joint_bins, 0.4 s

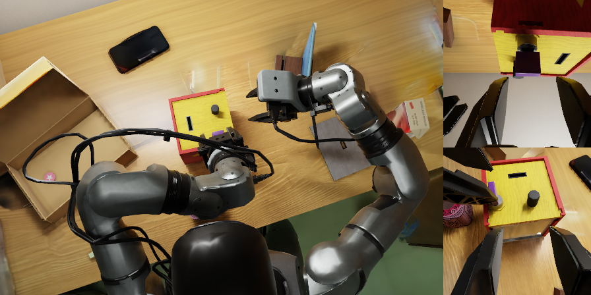R joints -69 -64 34 2 44 38 72, 305 -80 195, 7 78 -62, 100 -10 0, 36. L joints -131 30 -99 -31 7 33 -79, 270 -8 178, 63 8 -77, -16 99 -2, 39. Camera 97 10 942, 19 -3 -98, -15 -99 0

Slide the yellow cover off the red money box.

128 128 128 128 128 128 128 111 125 160 138 153 82 110 146 124
